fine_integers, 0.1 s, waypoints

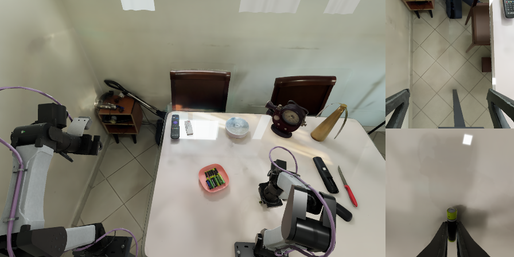R 206 -366 17, 1 0 -100, -98 -18 -1, 10. L 277 356 305, 48 1 -88, -1 -100 -2, 90. Camera -109 -49 885, 64 2 -76, 4 -100 0
20574,-36646,1721,-24082,20027,-145,956,27702,35599,30520,-30291,260,-7816,8954

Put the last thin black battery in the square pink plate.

21120,-36644,5438,-24164,19972,-164,408,27687,35620,30520,-30292,246,-7814,8960
